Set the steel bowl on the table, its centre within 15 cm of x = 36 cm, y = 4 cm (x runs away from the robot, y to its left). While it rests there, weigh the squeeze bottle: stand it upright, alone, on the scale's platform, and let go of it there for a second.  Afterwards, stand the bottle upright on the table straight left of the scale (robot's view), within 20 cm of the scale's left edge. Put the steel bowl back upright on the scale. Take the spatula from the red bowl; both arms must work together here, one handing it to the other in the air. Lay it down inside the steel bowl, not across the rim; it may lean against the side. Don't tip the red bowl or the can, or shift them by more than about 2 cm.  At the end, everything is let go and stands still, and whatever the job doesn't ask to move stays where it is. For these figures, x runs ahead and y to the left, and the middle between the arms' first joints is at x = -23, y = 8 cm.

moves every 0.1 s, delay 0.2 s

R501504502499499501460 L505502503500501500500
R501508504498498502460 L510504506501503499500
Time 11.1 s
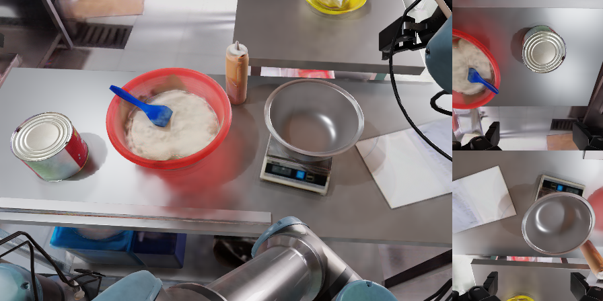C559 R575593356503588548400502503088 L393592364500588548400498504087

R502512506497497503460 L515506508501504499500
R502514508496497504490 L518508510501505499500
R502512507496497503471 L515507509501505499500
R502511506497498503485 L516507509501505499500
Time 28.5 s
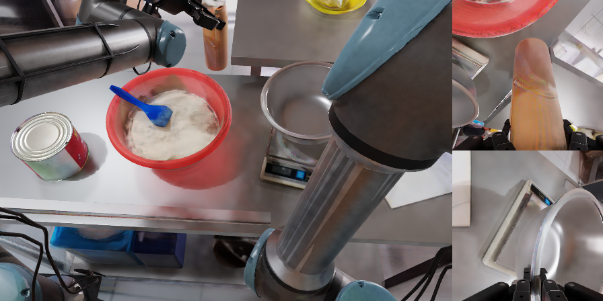C559 R575651392449585486418447477012 L493626427565567534454500589059

R499496507 L480486502
R499496506 L482487502
R499497506 L483488502
R499497505 L486489502
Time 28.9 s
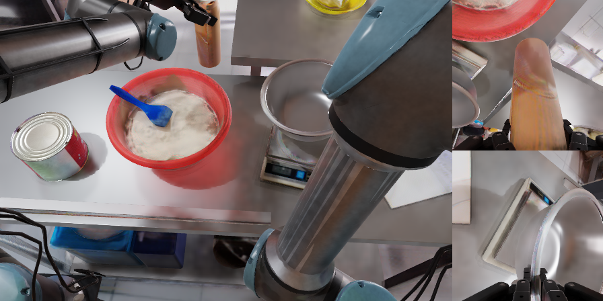C559 R575650394449585486418447477012 L489624428565567534454500589059

R499497505 L487490501
R499497505 L489490501
R499497505 L489490501
R499498505 L490491501
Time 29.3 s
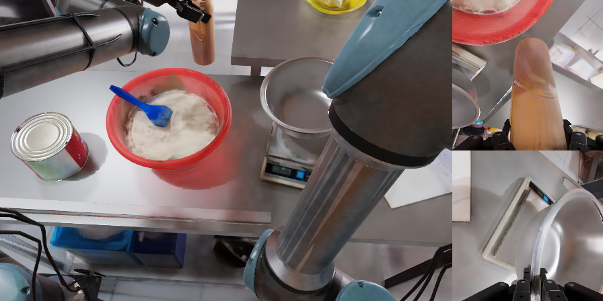C559 R574649395449585486418447477012 L485622428565567534454500589059

R499498505 L491491501
R499498505 L491492501
R499498504 L492492501
R499498504 L493492501
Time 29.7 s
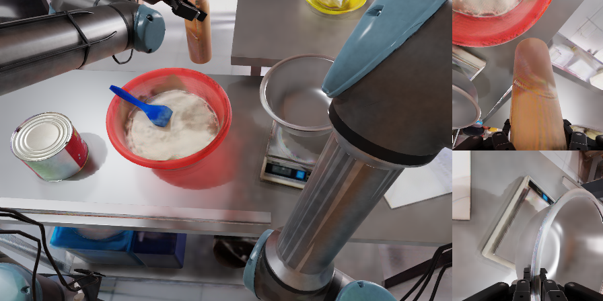C559 R574648396449585486418447477012 L483621428565567534454500589059

R499498503 L494493501
R499499503 L494493501
R500499503 L495493501
R500499503 L495493501
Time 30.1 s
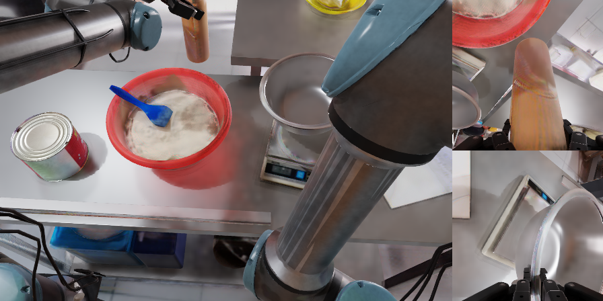C559 R574647397449585486418447477012 L481620428566567534454500589059

R500499503 L495494501
R500499503 L495494501
R499499503 L495494501
R499499503 L496494501
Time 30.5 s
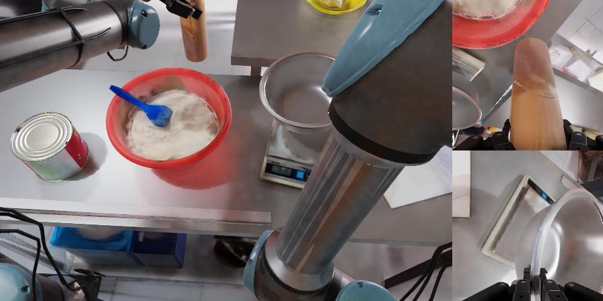C559 R574647397449585486418447477012 L480620428566567534454500589059

R499500503 L496494501
R500500502 L496494500
R500500502 L496494500
R500499502 L495493500
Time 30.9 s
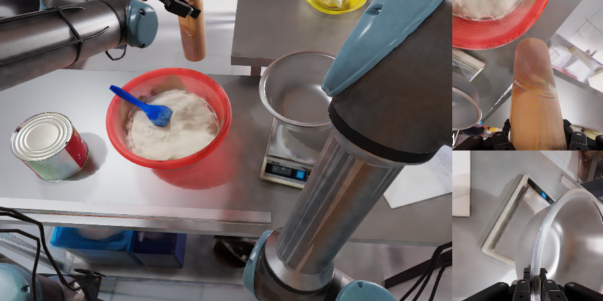C559 R574646398449585486418447477012 L479619429566567534454500589059

R500499502 L496494500
R500500502 L497494501
L498495501
L499495501
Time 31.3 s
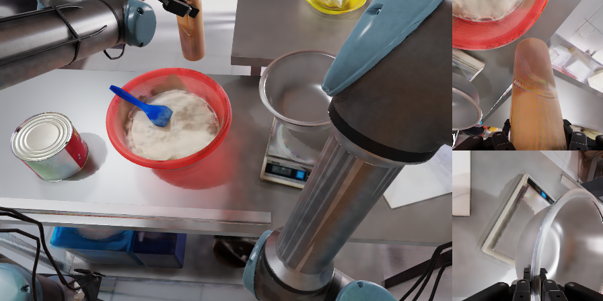C559 R574646398449585486418447477012 L478619429566567534454500589059

L499496500
L499496500
L499496500
L499497500
L500498500
hold
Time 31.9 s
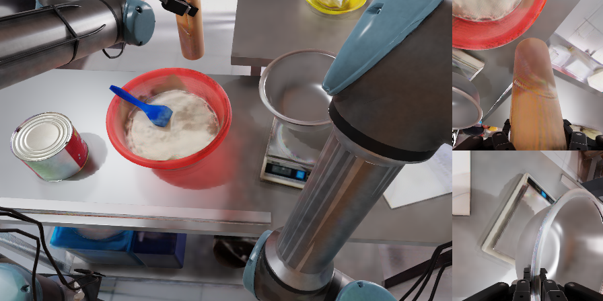C559 R574646398449585486418447477012 L478618429566567535454500589059

hold
hold
hold
hold
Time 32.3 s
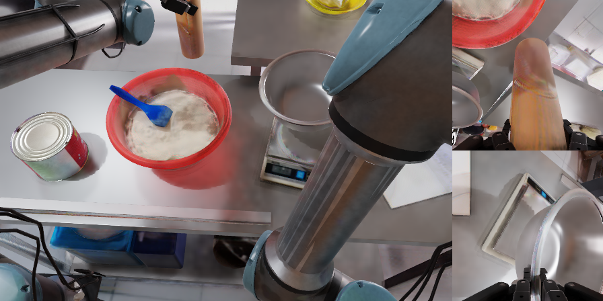C559 R574646398449585486418447477012 L478617429566567535454499589059

R494498509500499497490
R479494530502499490490
R457487558506499483490
R433478582510501477490
R418472591513502476490
R431476573511502481490
R440478558510502486490
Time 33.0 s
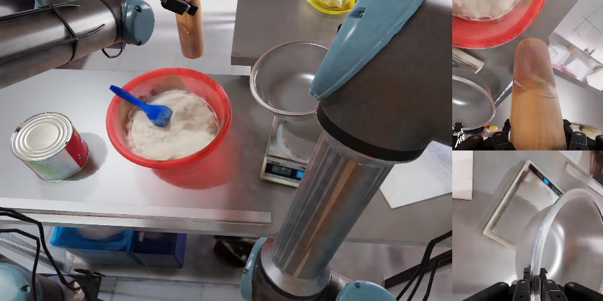C559 R563643413462592490412461475012 L478617429566567535453499589059

R460485536507501491490
R476491521505501495490
R487495511503500497490
R494498506
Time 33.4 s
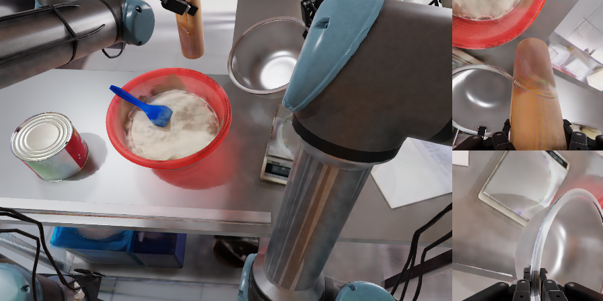C559 R550638425472596497408472474012 L478617429566567535454499589059

R498499503
hold
hold
hold
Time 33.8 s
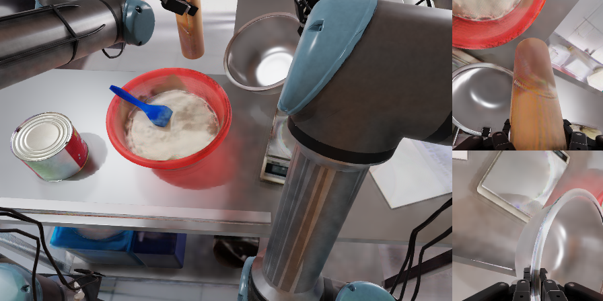C559 R548638427474596499407474473012 L478618429566567535454499589059

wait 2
R499506499
R499512498
R498518498
R498521497
R497523498
R497524498
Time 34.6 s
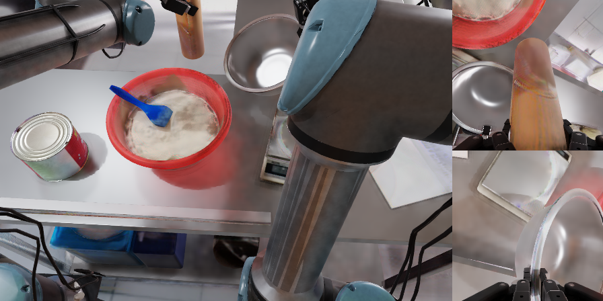C559 R548640427474597499407475473012 L478618429566567535454499589059

R497524498
R497524498
R494523497501500502490
R492523497501500503490
